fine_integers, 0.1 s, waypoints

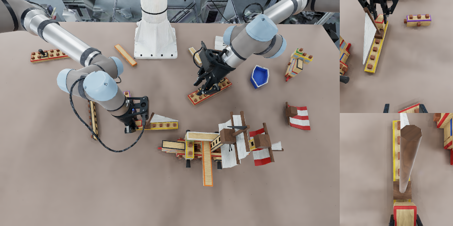R 552 -99 49, 0 17 -99, 100 -1 0, 32. L 436 177 146, 8 -44 -89, -99 -16 -1, 48. Camera 803 7 704, -42 7 -91, 6 100 5
55240,-9911,4907,-21469,-21177,-1887,3173,43604,17711,14579,21279,-18164,5138,4755

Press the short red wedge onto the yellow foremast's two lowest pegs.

55036,-9690,4627,-21485,-21145,-1897,0,43583,17697,14665,21213,-18222,5124,4727
